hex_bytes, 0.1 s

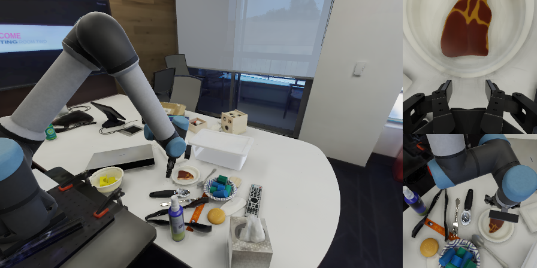R -171 624 795, -27 96 0, -2 -1 -100, 50. Camera 658, 0 46 89, 100 1 0

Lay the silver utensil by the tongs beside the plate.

80A84B7AA7F18687BCC75
